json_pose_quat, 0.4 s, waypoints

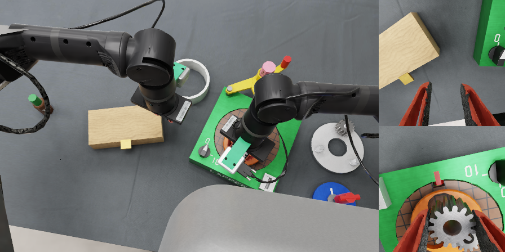R 342 -21 110, -15 10 -98, 49 87 1, 42. L 373 159 178, -1 -1 -100, -31 -95 1, 27. Camera 160 73 787, 31 4 -95, 13 -99 0
{"right": {"position": [0.342, -0.021, 0.110], "rotation": [0.084, -0.253, -0.963, -0.027], "gripper": 0.042}, "left": {"position": [0.373, 0.159, 0.178], "rotation": [0.004, 0.988, -0.157, -0.003], "gripper": 0.027}}

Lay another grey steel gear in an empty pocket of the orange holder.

{"right": {"position": [0.345, -0.027, 0.104], "rotation": [0.081, -0.253, -0.964, -0.027], "gripper": 0.027}}
